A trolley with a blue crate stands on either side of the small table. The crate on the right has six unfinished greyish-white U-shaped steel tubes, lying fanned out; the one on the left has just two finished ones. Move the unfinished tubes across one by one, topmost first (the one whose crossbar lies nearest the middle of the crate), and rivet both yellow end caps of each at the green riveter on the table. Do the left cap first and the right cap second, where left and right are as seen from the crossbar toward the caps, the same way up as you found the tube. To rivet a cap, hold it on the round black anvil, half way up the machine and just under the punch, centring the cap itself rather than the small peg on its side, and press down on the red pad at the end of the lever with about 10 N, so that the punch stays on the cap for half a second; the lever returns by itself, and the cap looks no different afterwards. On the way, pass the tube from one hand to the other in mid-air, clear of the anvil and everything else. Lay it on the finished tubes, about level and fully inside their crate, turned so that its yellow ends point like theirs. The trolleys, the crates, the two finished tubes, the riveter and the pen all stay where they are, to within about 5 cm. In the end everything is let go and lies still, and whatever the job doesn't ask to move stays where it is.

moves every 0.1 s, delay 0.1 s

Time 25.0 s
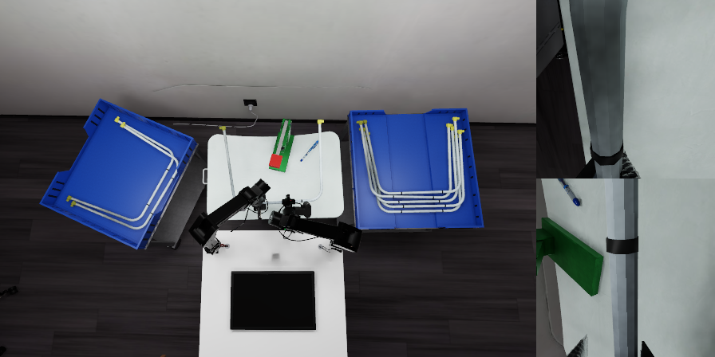C578 R507893300502574567503567426033 L478897297525597497495505600013

R501477489 L493498501501501499490
R501465491499501501500 L485498500501502500490
R502452504498501502495 L470498496501505500490
R504446516497502502495 L459499493500507500490
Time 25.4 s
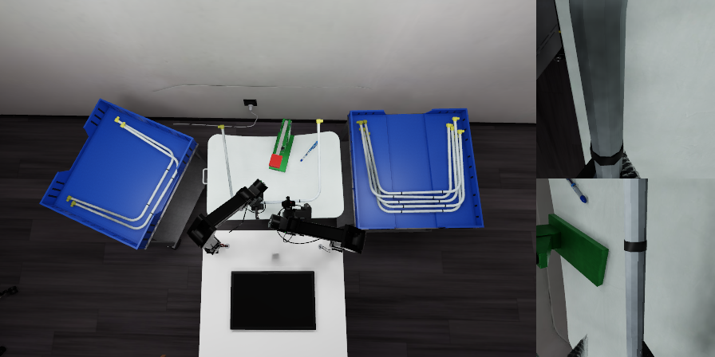C578 R506881297500575566502566425032 L472896297526597498498503600013

R504441523496501502493 L445498490500510500490
R504442524496500502495 L437498489500512500490
R502444526495500502492 L432497487500515500490
R500446529495500502495 L432498486500516500490
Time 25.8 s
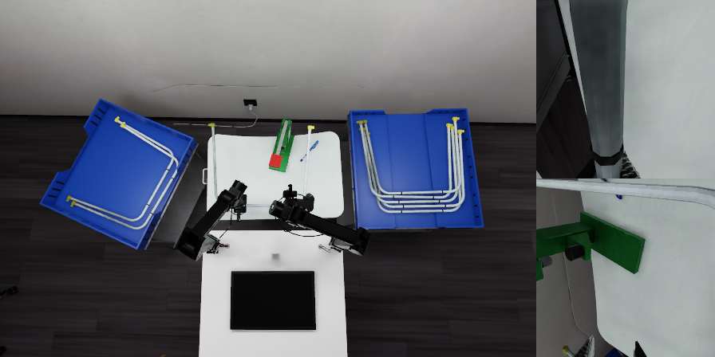C578 R506860307498577563495563423024 L452895294524597498506501600013

R495455533495499502491 L435498486499516499490
R491462535495499502494 L439497486499516498490
R484476540495499503491 L442497488499515497490
R479487544495500503494 L444497490499515496490
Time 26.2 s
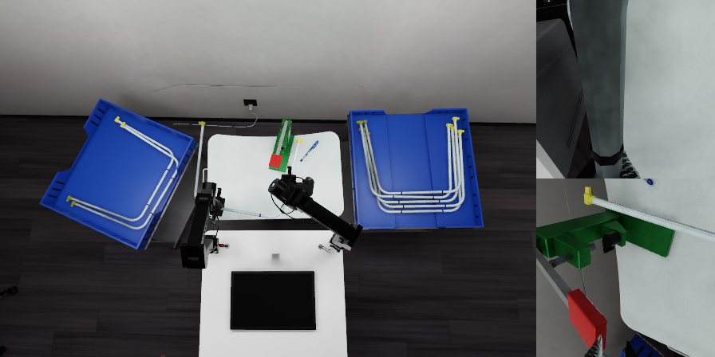C578 R502842321495580560490559420013 L425895290521598495520500598013

R478497540495500503494 L443497495499514496490
R480501534496499503500 L440497500500514496490
R485501524497499502500 L444498505500512496490
R489501518 L450499508499511495490
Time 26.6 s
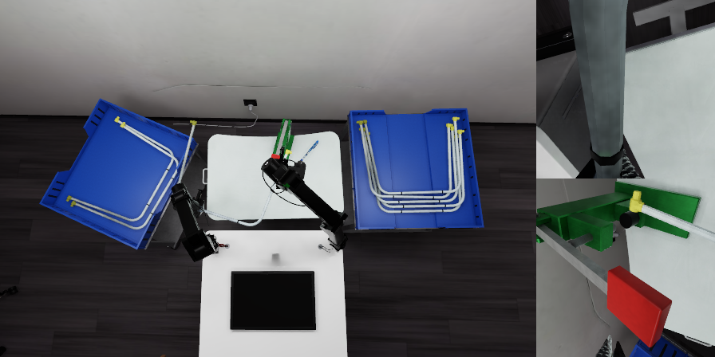C578 R494840336492582556487555418003 L399894289519598492532501595013

R494501510498499500496 L467499512499508494490
R496501507 L480499514499505495490
R498500503 L498498513500502494490
L508499511499500494490
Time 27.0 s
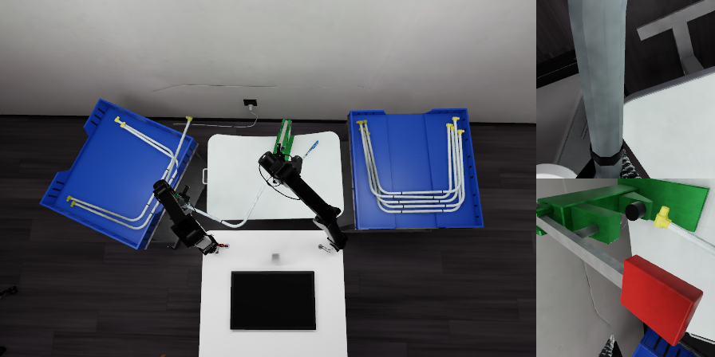C578 R491840340492583555487554417000 L384894294519598491542501591013

L512499505499499494490
L512499501499498494490
L510498498499497495490
L510498498499497495490
